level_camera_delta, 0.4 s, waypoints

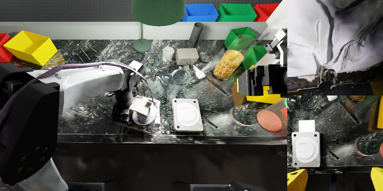R 298 299 198, 1 90 43, 100 0 -1, 75. L -79 532 224, -6 100 -6, -20 -7 -98, 76. Camera 559, -1 87 50, 100 1 0

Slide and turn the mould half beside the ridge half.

R500500499499501500502 L513494506506490495501
